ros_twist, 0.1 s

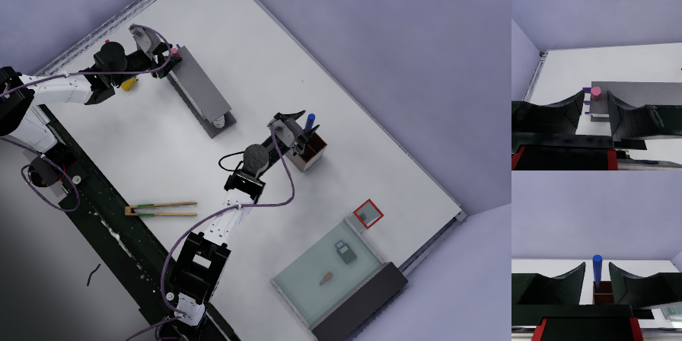R 559 -134 233, 100 2 9, 2 -100 0, 45. L 439 281 140, 98 -9 -18, -9 -100 1, 45. Camera 199 -348 1356, 15 18 -97, 75 -66 0

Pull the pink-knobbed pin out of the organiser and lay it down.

right_twist: {linear: {x: 0.000, y: 0.000, z: 0.000}, angular: {x: 0.00, y: 0.00, z: 0.00}}
right_gripper: {position: 0.041}
left_twist: {linear: {x: 0.000, y: 0.000, z: 0.000}, angular: {x: 0.00, y: 0.00, z: 0.00}}
left_gripper: {position: 0.040}
